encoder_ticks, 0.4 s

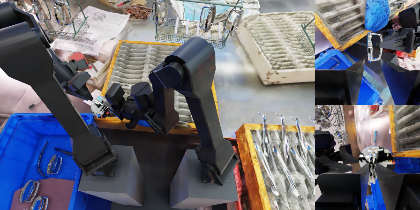R joints 52 120 24 78 -19 85, 205 193 218, 30 91 -30, -12 -28 -95, 10. L joints 37 113 74 -83 17 69, 210 258 252, -23 -54 -81, -38 -72 58, 32. Camera -118 -1 737, 54 3 -84, 6 -100 1
2637,3409,2317,2932,1834,3019,10,2470,3335,2891,1101,2241,2835,32

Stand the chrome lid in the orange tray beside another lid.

2637,3409,2317,2932,1834,3019,3,2467,3373,2894,1103,2242,2853,32
